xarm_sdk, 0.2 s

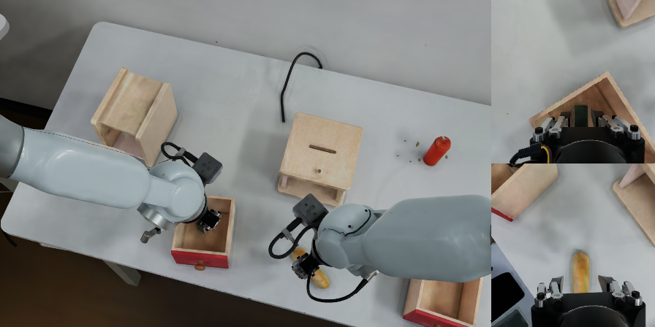R 382 -105 54, 8 11 -99, 81 -59 0, 57. L 423 122 36, 18 -8 -98, -38 -93 0, 33. Camera 109 -39 1094, 39 10 -91, 24 -97 0
right.set_servo_cartesian([381.6, -104.6, 53.7, -179.9, -8.1, 54.0])
right.set_gripper_position(541)
left.set_servo_cartesian([422.8, 121.7, 36.2, 179.8, -11.0, -22.2])
left.set_gripper_position(310)

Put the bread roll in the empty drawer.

right.set_servo_cartesian([382.9, -103.5, 30.4, -179.9, -8.0, 54.1])
right.set_gripper_position(490)
left.set_servo_cartesian([422.5, 121.8, 42.1, 179.8, -11.0, -22.2])
left.set_gripper_position(316)
